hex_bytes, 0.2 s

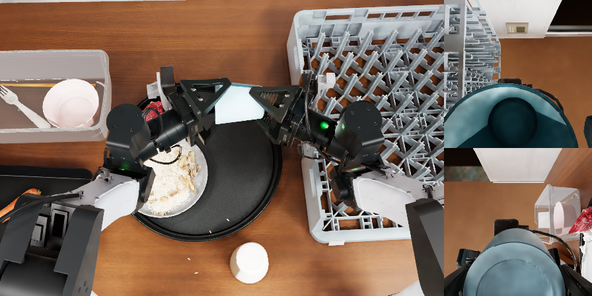R 61 688 354, -88 2 48, 1 100 -2, 62. L 3 681 358, 85 0 53, 0 -100 0, 93. Camera 888, 0 93 36, 100 0 0

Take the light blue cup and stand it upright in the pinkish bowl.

8008008008008008006168067FA800800800800000
